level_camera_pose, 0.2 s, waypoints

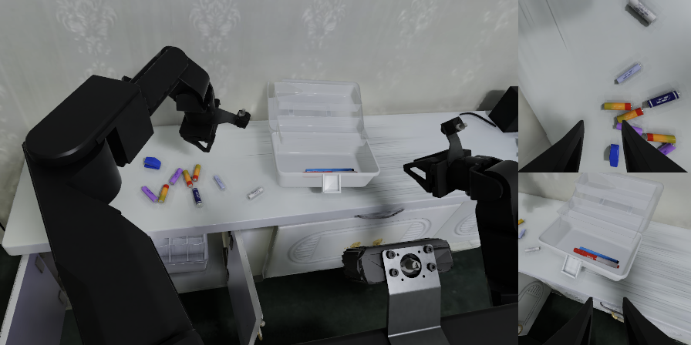R 382 505 516, -43 57 70, 85 0 52, 29. L -49 580 613, 18 97 17, -13 19 -97, 37. Base. Camera 1022, 9 73 67, 99 -12 0
R596626379457557570585500552029 L488645403518597517487519403037 B500500500

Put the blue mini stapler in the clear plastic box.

R596626379457557570585500552030 L472646404515598514484517403038
